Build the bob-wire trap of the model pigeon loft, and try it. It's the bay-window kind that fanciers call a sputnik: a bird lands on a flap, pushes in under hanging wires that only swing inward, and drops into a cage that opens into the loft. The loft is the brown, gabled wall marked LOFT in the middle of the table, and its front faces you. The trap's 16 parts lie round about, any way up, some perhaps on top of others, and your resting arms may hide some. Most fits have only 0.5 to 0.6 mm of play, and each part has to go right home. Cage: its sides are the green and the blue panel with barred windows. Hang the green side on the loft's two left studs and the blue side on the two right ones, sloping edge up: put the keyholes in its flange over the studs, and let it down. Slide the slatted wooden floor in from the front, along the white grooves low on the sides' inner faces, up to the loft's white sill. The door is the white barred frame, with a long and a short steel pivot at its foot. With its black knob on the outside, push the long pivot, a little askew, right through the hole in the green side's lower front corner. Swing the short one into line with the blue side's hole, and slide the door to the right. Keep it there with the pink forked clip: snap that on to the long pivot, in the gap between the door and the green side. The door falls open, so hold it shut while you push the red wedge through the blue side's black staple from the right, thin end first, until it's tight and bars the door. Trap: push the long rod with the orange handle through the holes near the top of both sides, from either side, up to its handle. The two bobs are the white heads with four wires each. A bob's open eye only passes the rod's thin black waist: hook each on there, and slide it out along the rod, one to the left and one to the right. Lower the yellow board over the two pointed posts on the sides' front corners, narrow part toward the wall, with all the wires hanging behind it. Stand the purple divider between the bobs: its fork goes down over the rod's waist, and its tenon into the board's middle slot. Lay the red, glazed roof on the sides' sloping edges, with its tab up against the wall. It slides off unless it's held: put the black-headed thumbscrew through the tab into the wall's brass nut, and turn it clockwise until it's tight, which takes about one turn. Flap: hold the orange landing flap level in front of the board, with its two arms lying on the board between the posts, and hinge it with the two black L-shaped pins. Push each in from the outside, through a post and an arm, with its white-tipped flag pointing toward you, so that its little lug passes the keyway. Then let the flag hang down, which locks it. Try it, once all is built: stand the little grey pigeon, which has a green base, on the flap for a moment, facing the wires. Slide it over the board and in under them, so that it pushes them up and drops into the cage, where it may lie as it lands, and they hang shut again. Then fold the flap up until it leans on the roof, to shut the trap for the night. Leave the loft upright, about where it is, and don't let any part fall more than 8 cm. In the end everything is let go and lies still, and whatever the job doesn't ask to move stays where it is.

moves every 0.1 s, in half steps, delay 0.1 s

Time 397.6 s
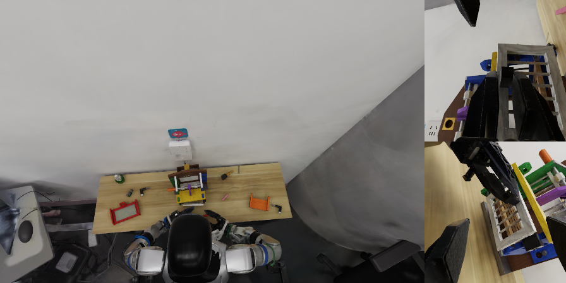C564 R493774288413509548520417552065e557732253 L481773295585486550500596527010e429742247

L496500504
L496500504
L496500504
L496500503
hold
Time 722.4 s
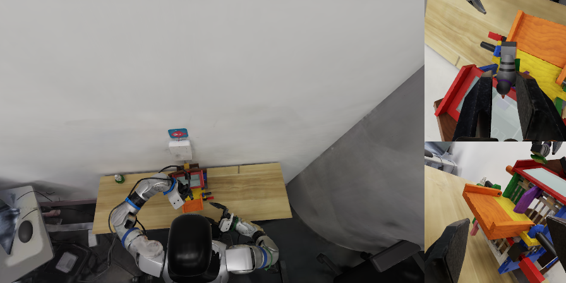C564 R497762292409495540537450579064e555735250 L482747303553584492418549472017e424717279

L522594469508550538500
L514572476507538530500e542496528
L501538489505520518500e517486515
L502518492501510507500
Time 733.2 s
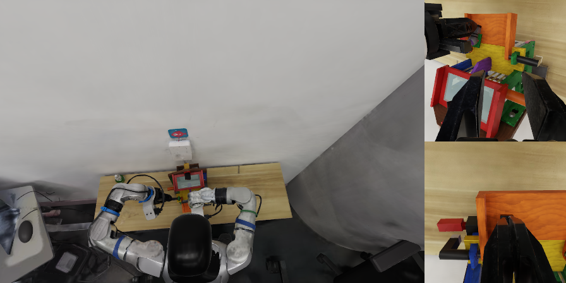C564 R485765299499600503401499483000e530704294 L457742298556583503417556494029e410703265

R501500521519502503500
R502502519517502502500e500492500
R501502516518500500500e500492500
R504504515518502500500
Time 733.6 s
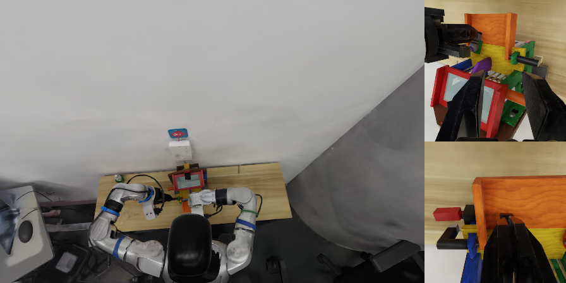C564 R485764302497599513401499484000e531704294 L457742298556583503417556494029e410703265

R505504513519502503500
R503502513519500503500
R503504513517500502500
R503504513517500502500
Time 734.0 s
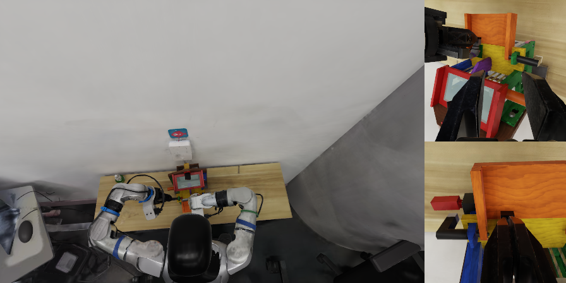C564 R484764304495597524401499483000e531704293 L457742298556583503417556494029e410703265

R504506511517502502500
R504504511517502502500
R503504513517502502500
R504504511518500500500
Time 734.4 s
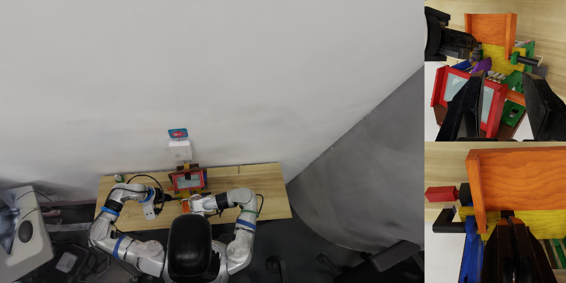C564 R484764307493594534401498484000e531705293 L457742298556583503417556494029e410703265

R502504510518500500500
R502504510517500502500
R502504510517500502500
R502504510517500502500
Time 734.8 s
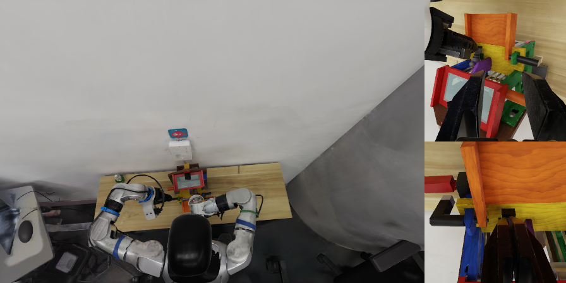C564 R484764309492590543401499484000e531706293 L457742298556583503417556494029e410703265

R502504510517500502500
R500504509517498502500
R500504513517498502500
R499504515517500502500e490502502
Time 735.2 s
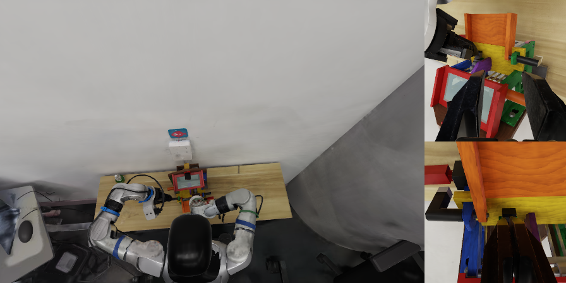C564 R484763311490585552401499483000e530707293 L457742298556583503417556494029e410703265

R501504516515500501500e490498502
R501504516512500499500
R501504516506500501500
R501504516
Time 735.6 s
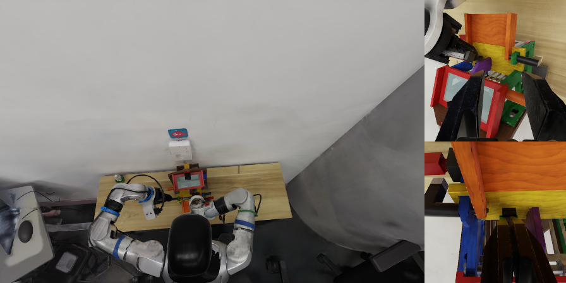C564 R483763314490581558401499484000e529707293 L457742298556583503417556494029e410703265

R502504514
R504504515
R504504509
R504504504
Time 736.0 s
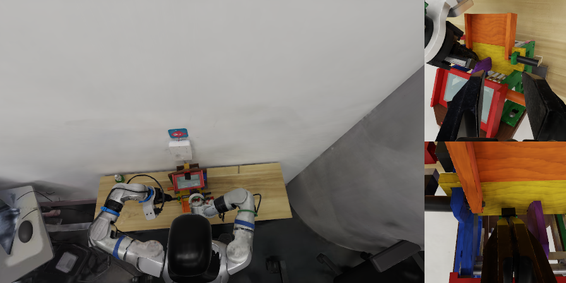C564 R483763316489580559401499483000e529707293 L457742298556583503417556494029e410703265

R505496489
R508490479
R505478471
R504468473
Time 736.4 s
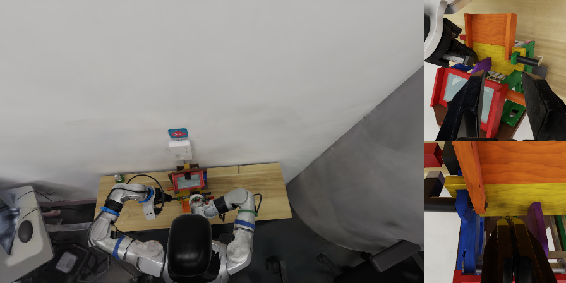C564 R484762313490581558401500484000e530706293 L457742298556583503417556494029e410703265

R500474482
R500488491
hold
hold
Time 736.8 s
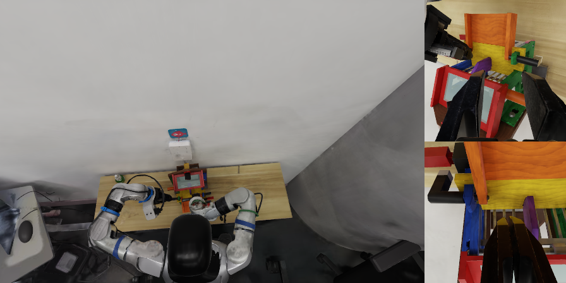C564 R484759311490581558401499483000e530705294 L457742298556583503417556494029e410703265

hold
R504492493492506507500 L510516485487500489470
R505486485483512516500 L520532470478500478470
R501488471464516536500 L537552447460494460482
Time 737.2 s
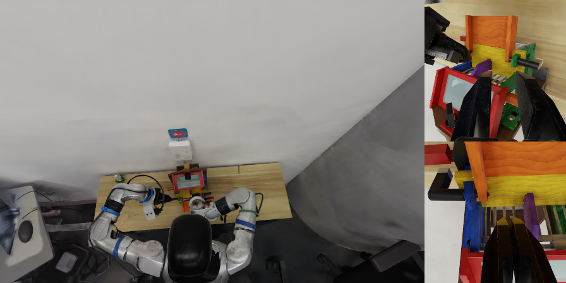C564 R485757311489582557401496487000e533705293 L459744296561579498421560490000e411707265

R491494460451514549500 L545562435449488450500
R490498462450506565500 L552560436444476441500
R487498464452498574500 L550554440444468441500
R500492469465492574500 L544546452449458446500
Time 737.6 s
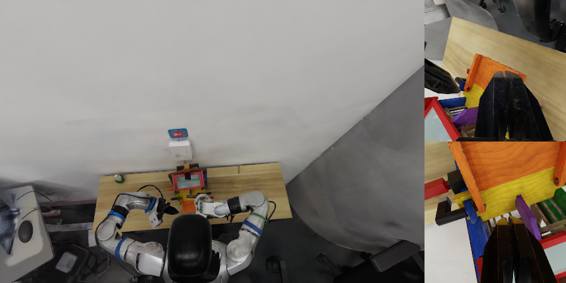C564 R486757306458584533411455501000e548704286 L468757283587546485453574452000e413720259

R513484473474492570500 L545538464452452447500
R525478477487492554500 L539536479455442451500
R526478475494492539500 L535536488458436454500
R515486478496492522500 L526538502462430459500
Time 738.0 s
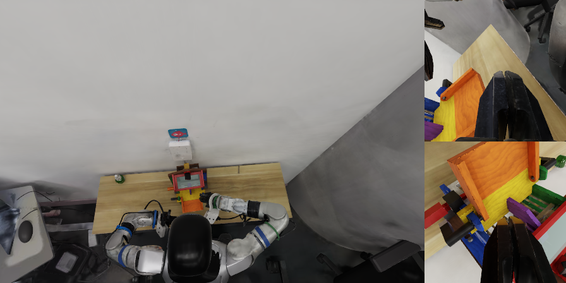C564 R491754304435571526427432503000e559702277 L475763279598519507493565424000e417731250

R502494483496494512500 L519540512466426465500
R495500488496496504500 L513538522471422468500
R500502496 L506538528474420471500
R500504496 L497532532482426478500
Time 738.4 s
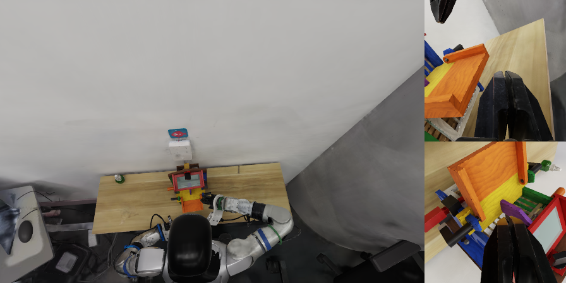C564 R491753303431568524430429502000e561701275 L478769283586503552545546423000e426740237

R502504496 L494528530485432481500
R502502496 L496518522491448487500
R500502496 L497512514494462490500
L502508501497482496500
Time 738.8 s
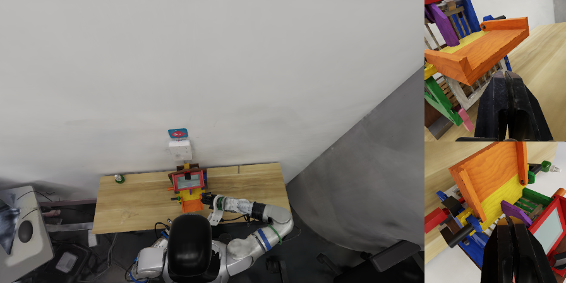C564 R491753302431568524430429502000e561701275 L475773290559499581575536445000e435744231

L508504493496494498500
L512504486
L513500487
L515498487499506497500
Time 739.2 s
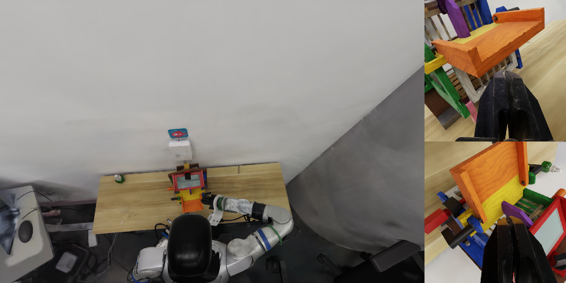C564 R491753302431568523430429503000e561701275 L475773290557500582577536447000e436744230

L516498486499506497500
L513498487
L510498489
L507498495
L504500497
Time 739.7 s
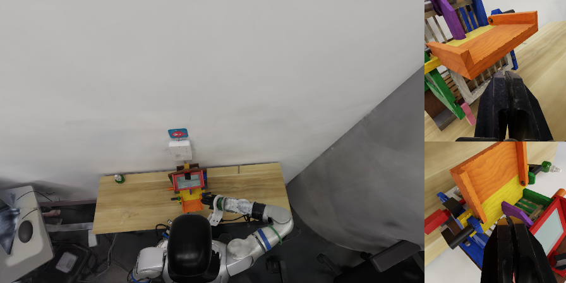C564 R491753302431568523430429503000e561701275 L476773289559500581576535445000e436744230

hold
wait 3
L506500510
L514500521
L521502526
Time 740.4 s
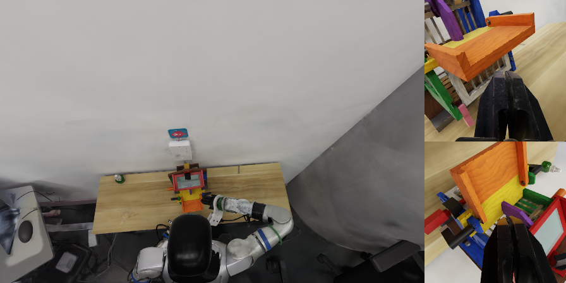C564 R491753302431568523430429503000e561701275 L478773290559500581575535445000e437744230

L519500529
L512486517
L504474506
L500456500
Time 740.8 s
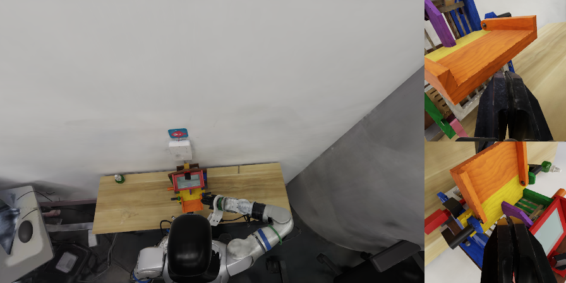C564 R491753302431568523430429503000e561701275 L480771292559501580575535444000e437744229

L497448501
L498440508
L497438514
L496440522
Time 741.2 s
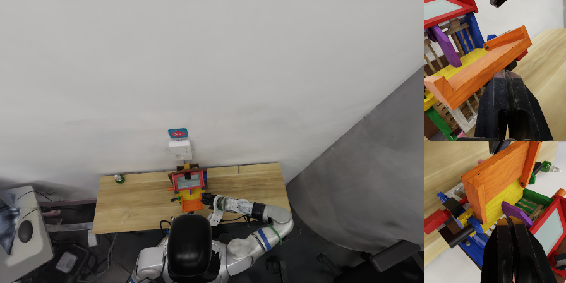C564 R491753302431568523430429503000e561701275 L481764291560501580575535444000e435742224

L494442526
L490448533
L488452537
L488456543
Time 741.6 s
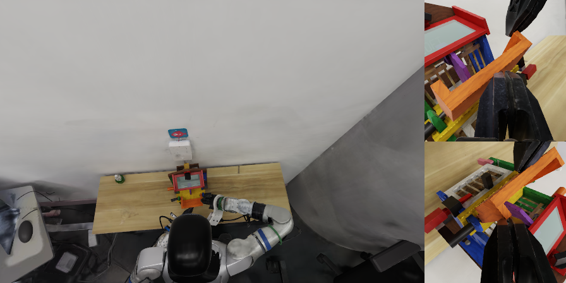C564 R491753303431568525431428503000e561701275 L481757294561503579574535442000e434740223

R501504494 L484452555504494496500
R501506489 L481456560507492495500
R499510479495494497500 L479458561508490493500
R499516470491492496500 L475464559508488493500
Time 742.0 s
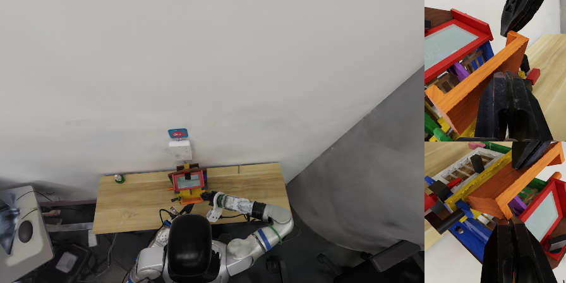C564 R491750308430564532433426502000e561700275 L481755299565506576570535438000e432741226

R497518465489490495500 L473466558509486496500
R497522456487486494500 L473472549509484496500
R496526449485484495500 L474474543507484495500
R495526448485484495500 L468474529507482495500
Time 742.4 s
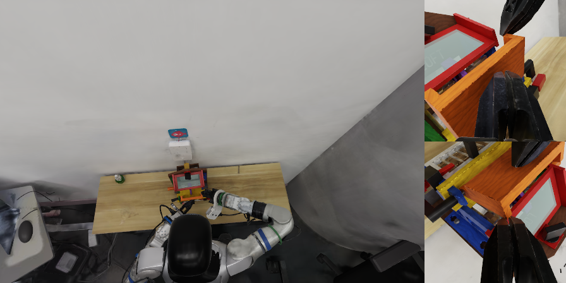C564 R492749310431563536433426502000e561700275 L482754301566505575569535437000e432741228

R495526448483484494500 L465472521509482496500
R495526448483484494500 L464470518509482496500
R496526453485486495500 L464468518511482496500
R499526457485488495500 L462466517512484495500
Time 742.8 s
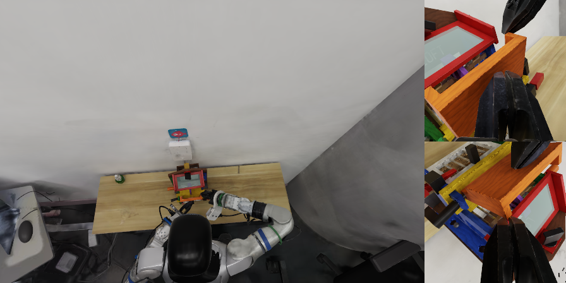C564 R491749308430564533433426501000e561700275 L480754300565506576571533437000e432741227

R500526460487490496500 L463466515513484495500
R499524462487490496500 L464468513512486495500
R497520465488490496500 L468468511512488495500
R498498504 L488486496
